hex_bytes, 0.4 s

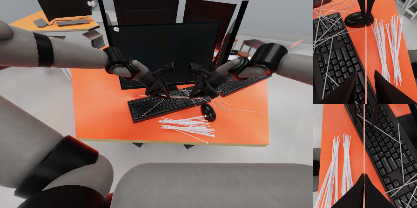R 148 337 372, -61 79 6, 10 0 100, 1. L 44 339 383, 72 70 -6, -9 0 -100, 26. Base. Camera 466, 0 72 70, 100 1 0

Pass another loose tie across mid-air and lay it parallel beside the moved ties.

800800800800800800FFF7E980B8427F27FB7FCFFF800800800
